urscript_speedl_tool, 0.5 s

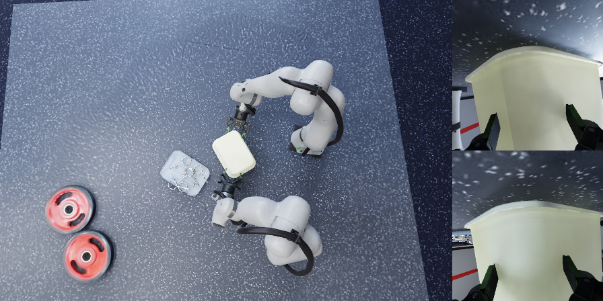R 51 1349 283, -28 46 -84, 95 2 -31, 88. L 45 1356 66, 25 46 85, -96 -2 29, 88. Camera 1445, 0 99 14, 100 0 0

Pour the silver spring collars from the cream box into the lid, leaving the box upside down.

speedl(in_tool([0.019, 0.000, 0.010, 0.00, 0.00, 0.00]), a=5) # right
rq_move(1) # right
speedl(in_tool([0.019, -0.001, 0.009, 0.00, 0.00, 0.00]), a=5) # left
rq_move(1) # left
